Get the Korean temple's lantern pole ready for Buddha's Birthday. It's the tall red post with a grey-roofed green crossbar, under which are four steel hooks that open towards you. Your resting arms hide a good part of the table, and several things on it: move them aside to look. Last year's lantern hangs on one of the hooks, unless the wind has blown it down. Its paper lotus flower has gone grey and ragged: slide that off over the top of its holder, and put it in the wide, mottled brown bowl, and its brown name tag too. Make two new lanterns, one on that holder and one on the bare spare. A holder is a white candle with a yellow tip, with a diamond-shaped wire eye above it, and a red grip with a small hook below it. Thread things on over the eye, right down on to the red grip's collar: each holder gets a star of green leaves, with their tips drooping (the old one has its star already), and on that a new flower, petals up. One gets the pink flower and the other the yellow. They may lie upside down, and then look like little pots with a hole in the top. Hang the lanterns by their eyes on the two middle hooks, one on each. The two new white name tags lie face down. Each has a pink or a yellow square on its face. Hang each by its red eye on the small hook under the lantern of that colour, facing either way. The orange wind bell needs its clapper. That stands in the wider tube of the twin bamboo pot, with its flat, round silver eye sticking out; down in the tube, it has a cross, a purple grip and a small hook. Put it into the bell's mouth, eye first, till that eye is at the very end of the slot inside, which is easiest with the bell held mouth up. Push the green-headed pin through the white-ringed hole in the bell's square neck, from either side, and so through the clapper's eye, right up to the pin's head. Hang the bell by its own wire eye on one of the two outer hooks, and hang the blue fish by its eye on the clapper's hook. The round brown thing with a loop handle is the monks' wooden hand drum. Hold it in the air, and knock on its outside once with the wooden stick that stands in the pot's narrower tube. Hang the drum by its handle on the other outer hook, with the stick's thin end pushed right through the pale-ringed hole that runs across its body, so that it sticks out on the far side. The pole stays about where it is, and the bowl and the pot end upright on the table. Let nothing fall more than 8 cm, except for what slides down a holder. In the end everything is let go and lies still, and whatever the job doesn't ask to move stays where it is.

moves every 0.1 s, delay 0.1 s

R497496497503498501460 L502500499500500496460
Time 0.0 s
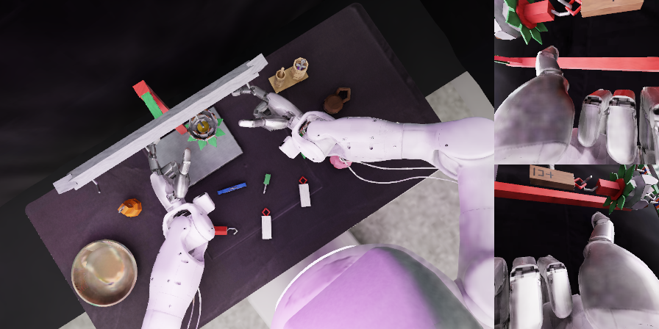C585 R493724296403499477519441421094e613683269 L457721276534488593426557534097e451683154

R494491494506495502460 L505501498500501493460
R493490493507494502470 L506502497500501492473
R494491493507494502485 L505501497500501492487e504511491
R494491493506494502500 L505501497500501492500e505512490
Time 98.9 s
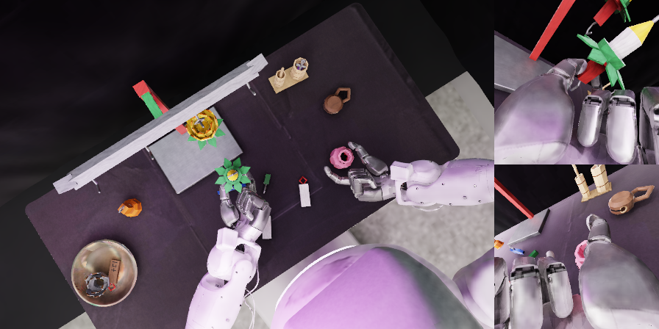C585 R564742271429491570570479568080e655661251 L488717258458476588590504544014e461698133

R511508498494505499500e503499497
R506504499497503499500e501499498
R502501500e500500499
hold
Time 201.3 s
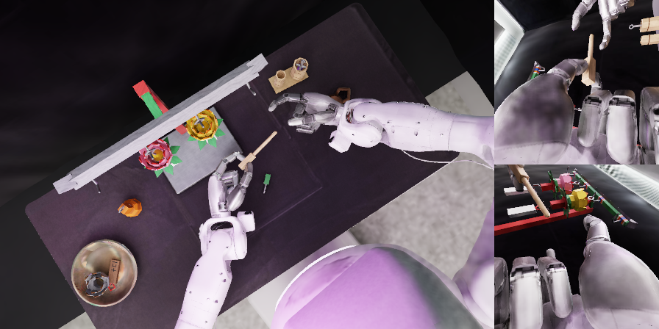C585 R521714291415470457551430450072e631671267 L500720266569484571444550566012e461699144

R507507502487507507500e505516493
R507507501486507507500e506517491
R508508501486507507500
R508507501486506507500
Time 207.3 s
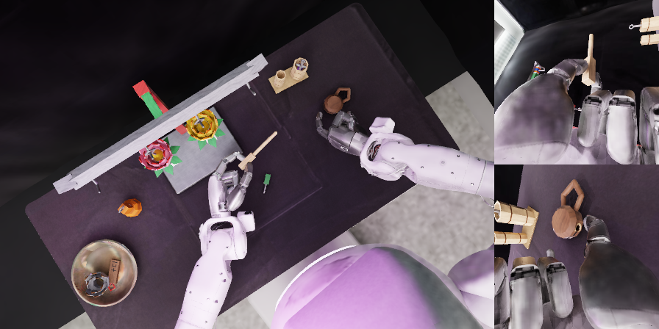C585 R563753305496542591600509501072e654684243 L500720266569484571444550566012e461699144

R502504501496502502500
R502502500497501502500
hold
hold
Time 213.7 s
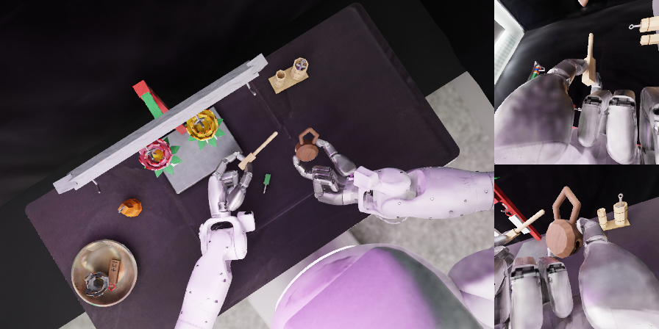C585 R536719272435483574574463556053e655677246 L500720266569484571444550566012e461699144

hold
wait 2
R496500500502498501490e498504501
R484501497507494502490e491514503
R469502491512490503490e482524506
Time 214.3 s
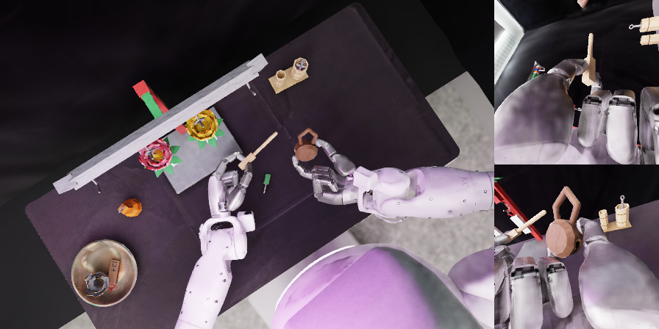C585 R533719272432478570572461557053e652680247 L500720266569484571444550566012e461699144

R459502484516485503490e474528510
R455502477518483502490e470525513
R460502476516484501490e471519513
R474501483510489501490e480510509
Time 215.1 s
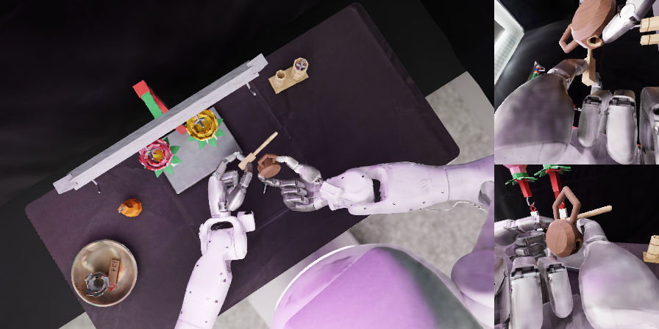C585 R513721261418459540557446562053e640691252 L500720266569484571444550566012e460696144

hold
L498502498498503505491e493492500
L492510492493507516491e479475501
L482516487490508523491e472463499
L479513488492505519491e480469497
L490504494497502508491e492487498
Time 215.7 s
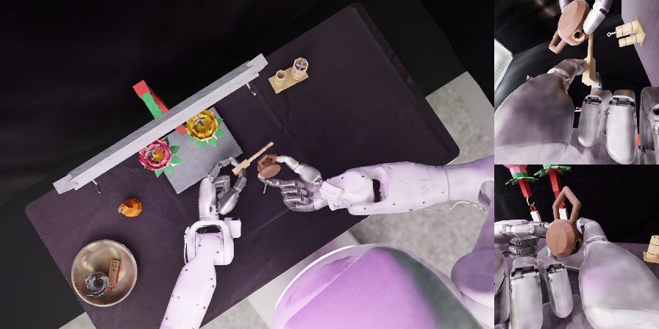C585 R513721261418459540557445562053e640691252 L494726262576511564438542566012e453688143

hold
hold
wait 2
L500502499500504499491e497495504
L494503494501511497491e491483512
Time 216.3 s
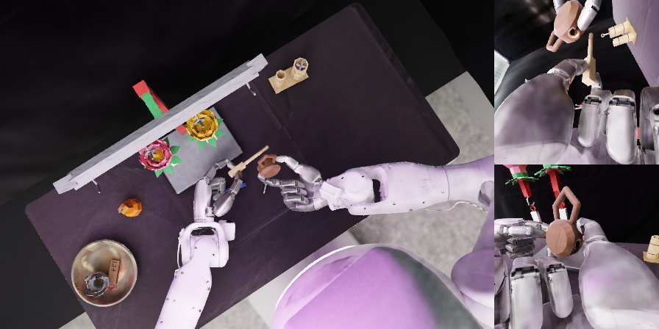C585 R513721261418460540557445562053e640691252 L493726261578512561440542568012e451684144

L483499491503514495491e488474515
L480495493503509496491e491478512
L490496498501503499491e496490504
L498499500
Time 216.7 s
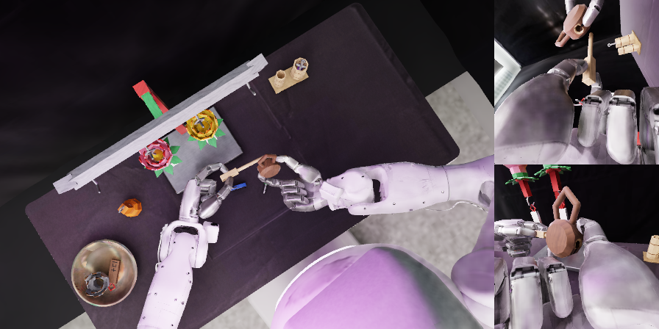C585 R513721261418460540557445562053e640691252 L488725258586506550452542577012e448677148

hold
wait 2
L499499501499497499491
L498499501498495498491
L501498496499505496491
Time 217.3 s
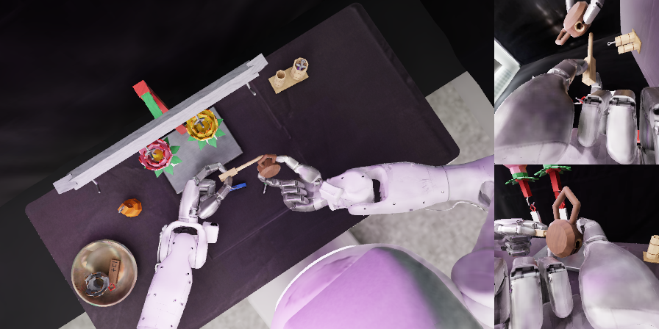C585 R513721261418460540557445562053e640691252 L487725258584506553450544575012e448677148

L503496492502515494491
L502496495502509496491
L501498499e501504498
L499501504499494503491e501505493
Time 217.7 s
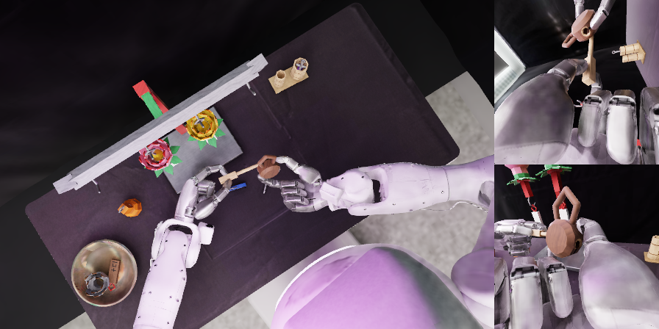C585 R513720261418459540557446562053e640691252 L488724256590500543462545580012e448677148

L497504507498487505491
L491503503499493502491
L488501498500502499491
L487500498501504498491
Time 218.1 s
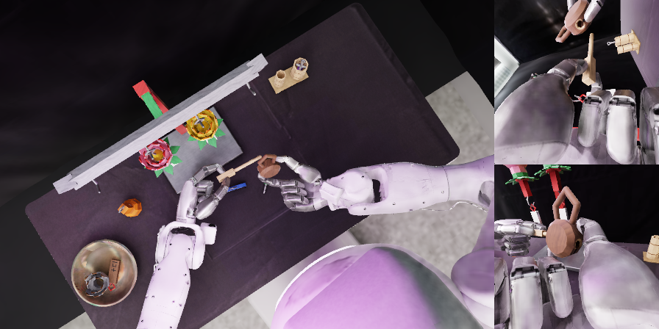C585 R513721261418460540557445562053e640691252 L485725257587504550454545576012e448678146

L489500498501504498491
L492499497501503499491
L494498495501503499491e502505495
L494499495501503499491e502506495
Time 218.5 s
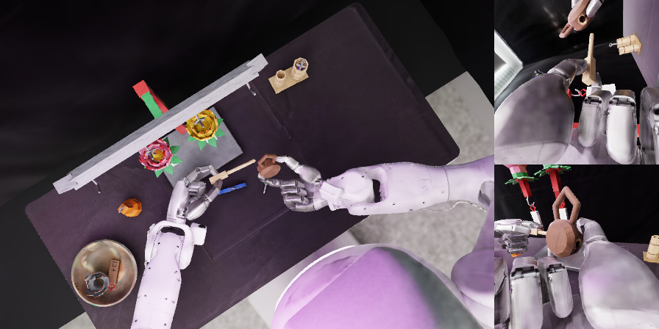C585 R513721261418460540557445562053e640691252 L481725255589501545459545579012e448678147

L494501495501502499491
L495499496501502499491
L497499498
L499499498
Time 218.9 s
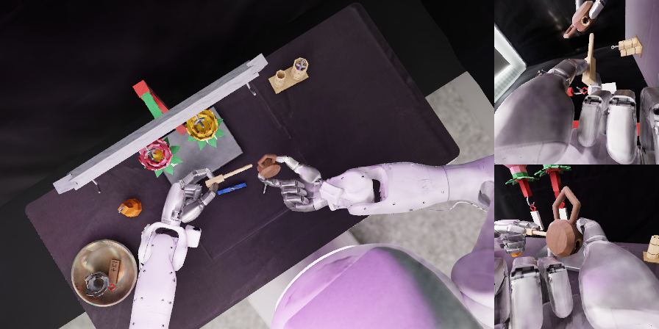C585 R513721261418460540557445562053e640691252 L479725254590500543462545581011e449680145

L501498496
L501498496e502506492
L500499496501500500491e503508492
L501500496
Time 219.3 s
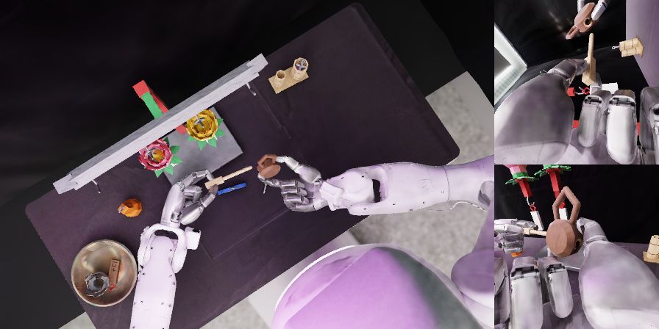C585 R513721261418460540557445562053e640691252 L479725252591500542462545581011e449680143

L501499497
L501499497
L501499497
L501499497501500501491
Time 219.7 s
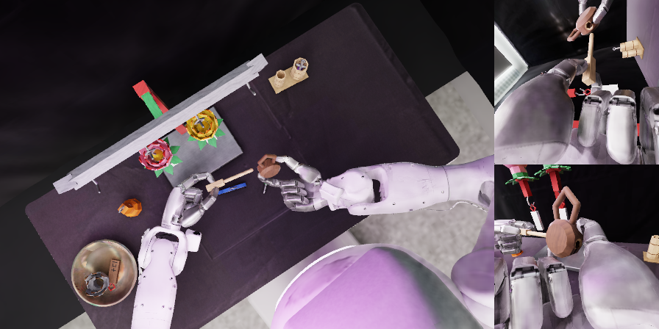C585 R513721261418460540557445562053e640691252 L480724251591500542462544581011e449681141

L501499497e503505493
L501499497e503506492
L501500496
L500499496
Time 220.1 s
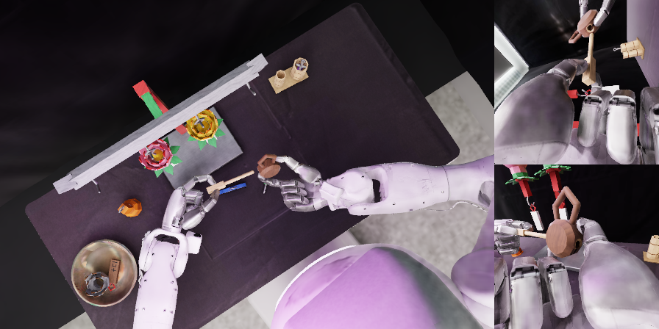C585 R513721261418460540557445562053e640691252 L480724249591500542462543582011e450682139

L500499497
hold
hold
hold
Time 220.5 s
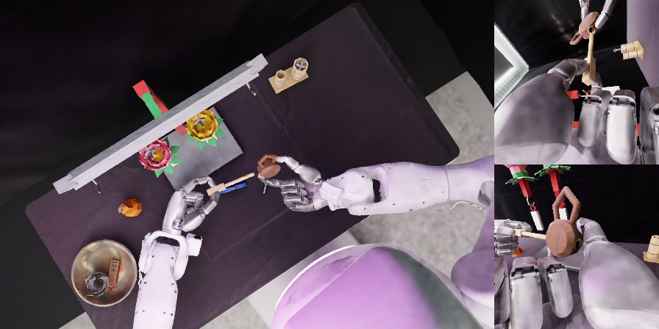C585 R513721261418460540557445562053e640691252 L480724248591500542462544582011e450681139

hold
L502500501
L503500501
L503500501501501500491
L503500501
L503499501
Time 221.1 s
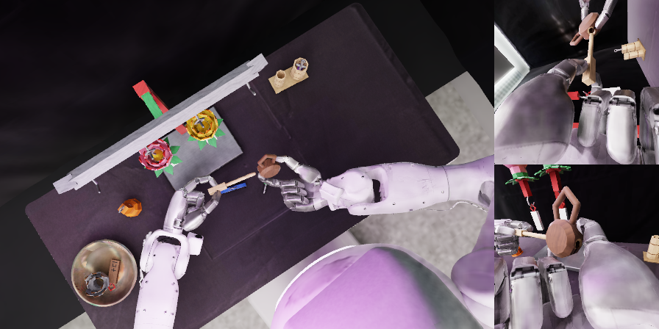C585 R513721261418460540557445562053e640691252 L481723249591500542462543582011e450682139

L503500501
L504500501e504507497
L504500501e504507497
L504501501
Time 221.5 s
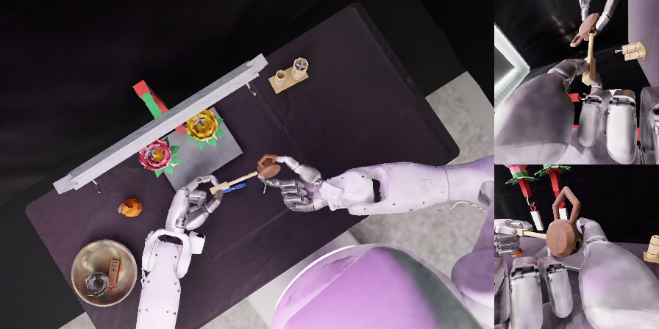C585 R513721261418460540557445562053e640691252 L483723249591500542462543582011e451683138

L503500502
L503500501
L504500501
L504501502
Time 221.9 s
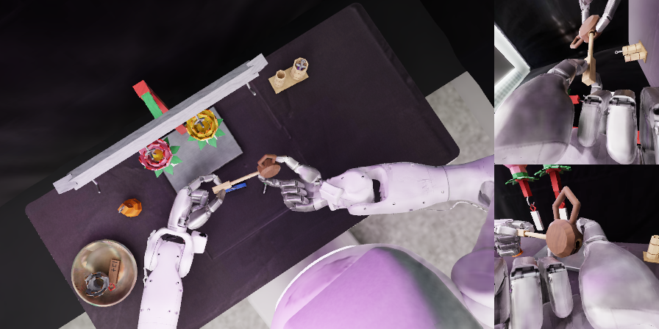C585 R513721261418460540557445562053e640691252 L484723250591500542463543582011e451684139

L503500502
L503500501
L503500501e503506498
L504500502e504507498
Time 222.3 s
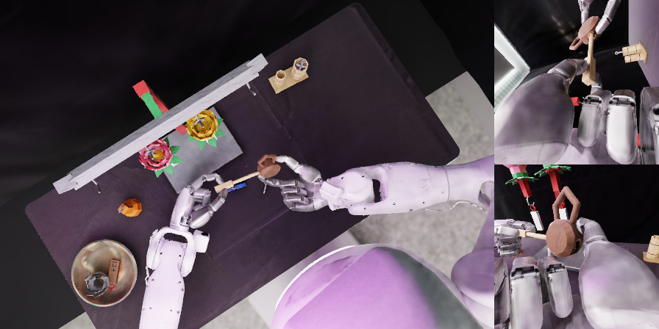C585 R513721261418460540557445562053e640691252 L485723250591500542462542582011e451685139

L504500501
L503500501
L503500502
L504500502
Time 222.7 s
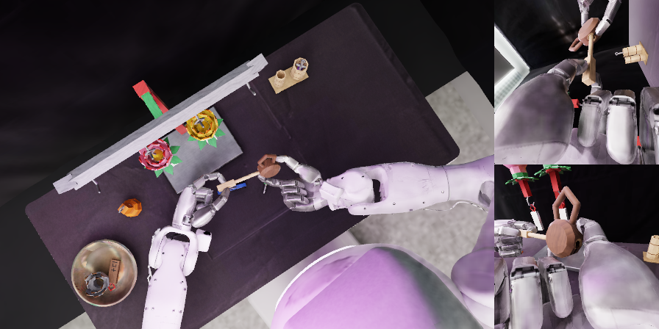C585 R513721261418460540557445562053e640691252 L487723251591500541463543582011e452686139

L504500501
L503500501
hold
L502500501
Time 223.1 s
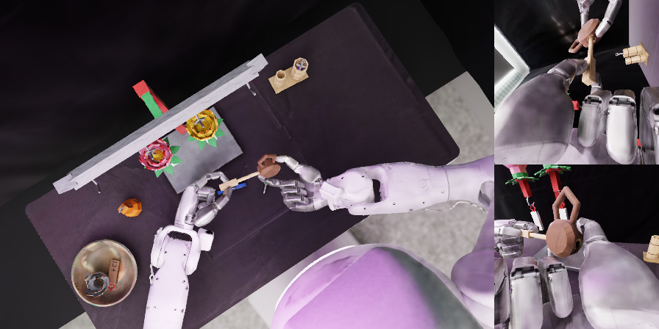C585 R513721261418460540557445562053e640691252 L488723251591500541463543582011e452686139

L503500501
L504500502
L504500502
L503500501e503505499
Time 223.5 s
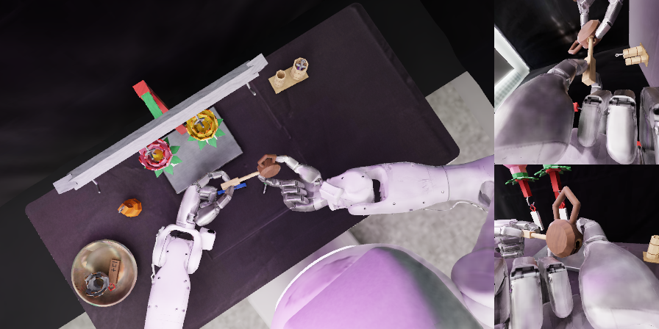C585 R513721261418460540557445562053e640691252 L490723252591500541463543582011e453687139

L503501501e504506499
L504501501
L504500502
L503500502
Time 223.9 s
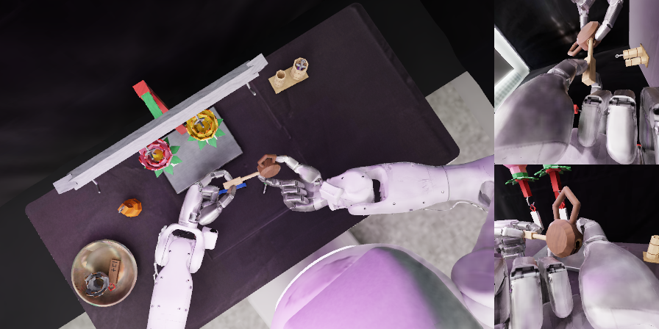C585 R513721261418460540557445562053e640691252 L491723252591500541463543582011e454688139

L502500501
L502500501
L503500501
L504500501
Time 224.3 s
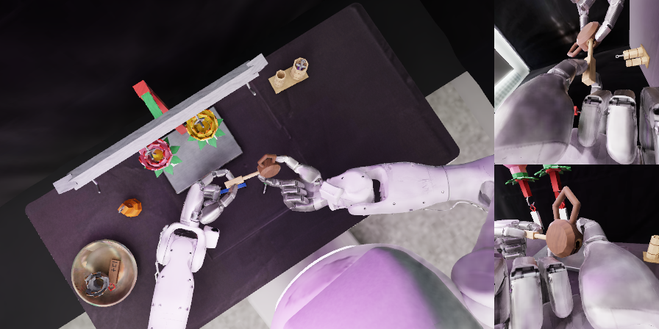C585 R513721261418460540557445562053e640691252 L492723253591500541463543582011e454689139

L504500501
L503500501
L503500502
L504500502
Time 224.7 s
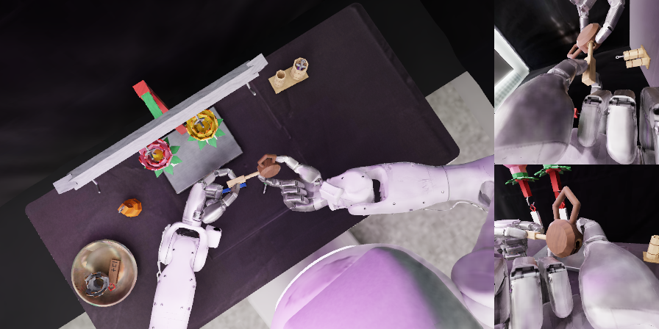C585 R513721261418460540557445562053e640691252 L493723253591500542463543582011e454689140

L504500501
L503501501
L502501501
L502500501
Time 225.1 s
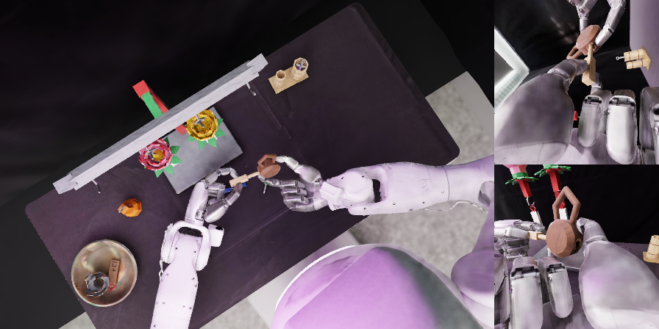C585 R513721261418460540557445562053e640691252 L495723254591499541463543582011e454689140

L503500501
L504500501
L504500502
L504500502
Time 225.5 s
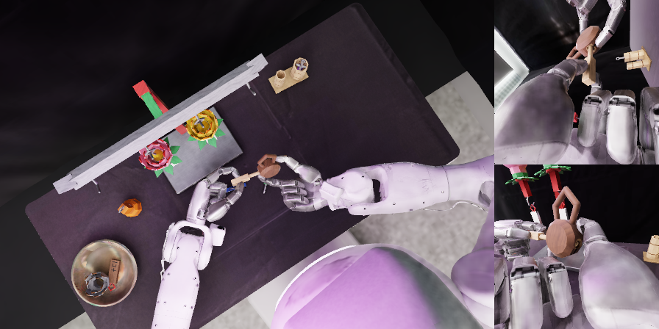C585 R513721261418460540557445562053e640691252 L496723255591500542463543582011e454690141

L503501501
L503501501
L504500501
L504500501
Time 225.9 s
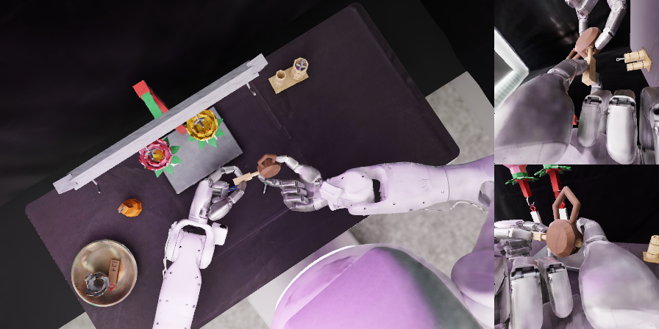C585 R513721261418460540557445562053e640691252 L497723255591500542463543582011e455690141

L502500501
L502500501
L503500501
L503500502
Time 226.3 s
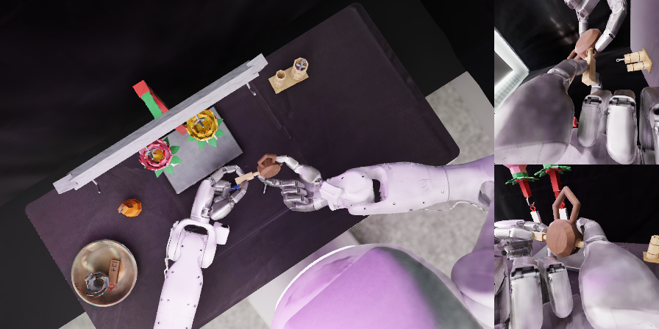C585 R513721261418460540557445562053e640691252 L498723256591500542463543582011e455691142

L503501502
L504500501
L504500501
L503501501
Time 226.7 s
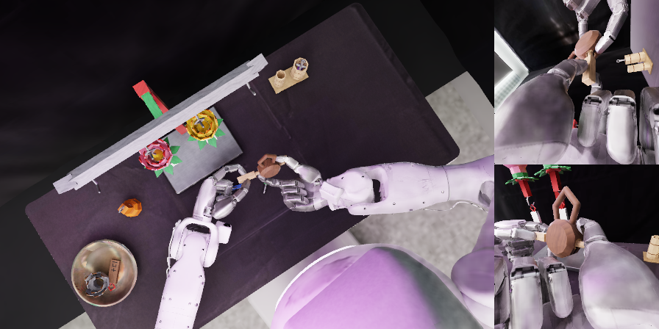C585 R513721261418460540557445562053e640691252 L500723256591500542463543582011e455691142

L503500502
L504500502
L502500501
hold
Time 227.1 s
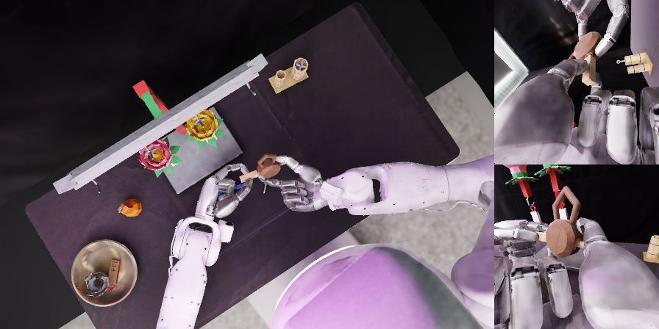C585 R513721261418460540557445562053e640691252 L501723257591500541463543582011e455691143

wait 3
L500500500500500500523
L500500500500500500523
L500500500500500500515
hold
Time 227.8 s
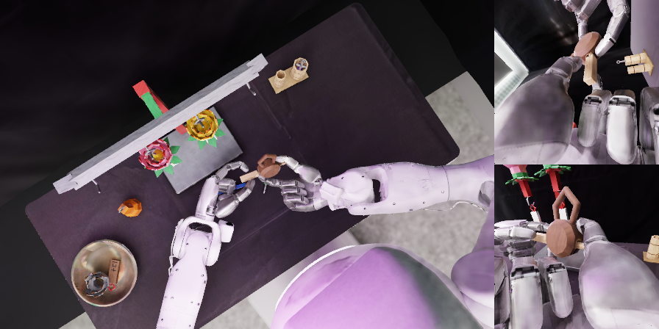C585 R513721261418460540557445562053e640691252 L501723257591500541463543582029e455691143

hold
hold
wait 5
L493494500
L486488500
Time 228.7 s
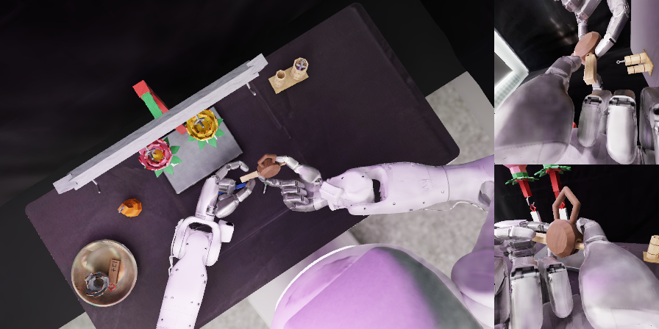C585 R513721261418460540557445562053e640691252 L500722257591500541463543582029e455690142

L481485500
L480484500
L489491500
L498498499
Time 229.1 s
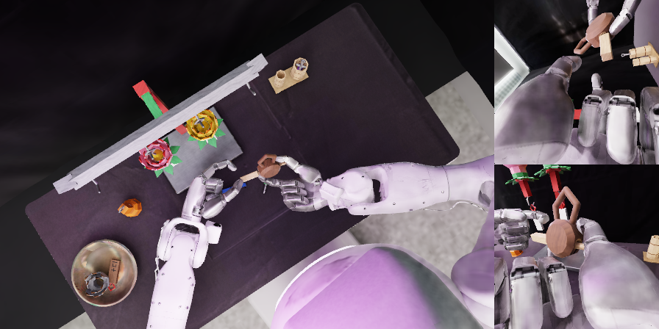C585 R513721261418460540557445562053e640691252 L493717257591500542462542582029e453688141

hold
hold
hold
R503498504499499501490e501492505
R511493514497497501490e506475513
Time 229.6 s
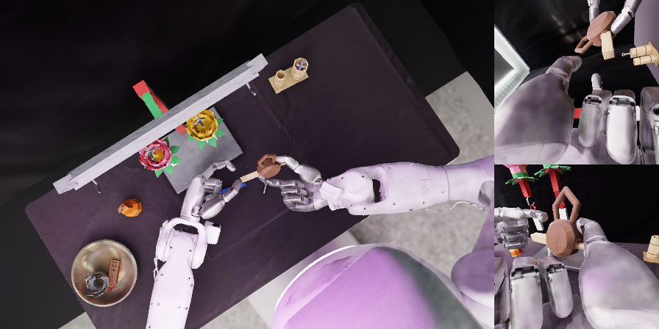C585 R513720262418459540557446563053e640688253 L493717256591500542462542582029e453687141

R519487525496497501490e511462515
R518488524497500502490e510469510
R509494512e504487503
R502499503
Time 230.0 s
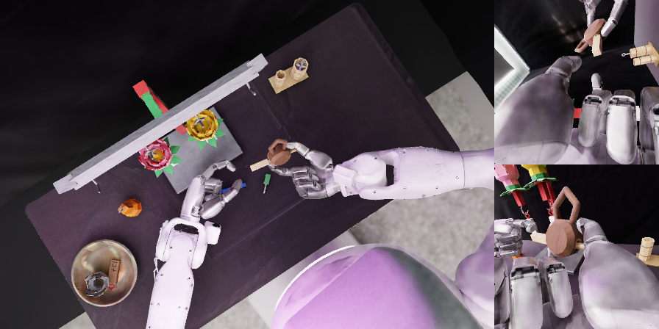C585 R519717270418460540556450566053e643679258 L493717256591500542463543582029e453687141

hold
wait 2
R488478514508496504490e494499505
R466428543525490511490e482495515
R459391557535488515490e473490522
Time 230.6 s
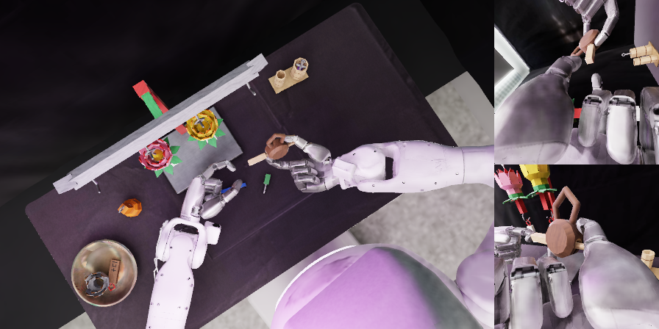C585 R512702279419447525556443561053e640677260 L493717256591500542463543582029e453687141

R473408542527491511490e478489517
R490461516511497504490e491495507
R498494502
hold
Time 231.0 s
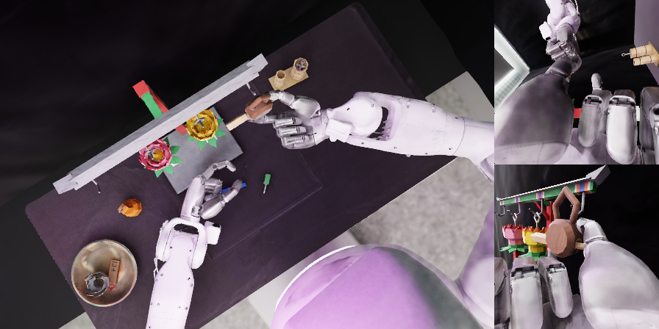C585 R506679289424436506558436551053e634675265 L493717256591500542463543582029e453687141

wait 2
R498501503
R497501506
R497501505
R497501504
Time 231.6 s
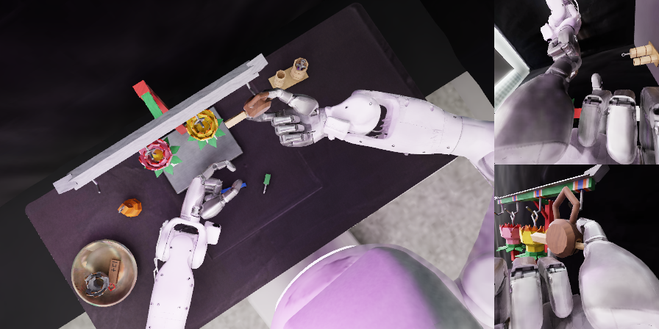C585 R505679291424436506558436550053e633675265 L493717256591500542463543582029e453687141

R497501505
R497501505
R498501502
R498501502
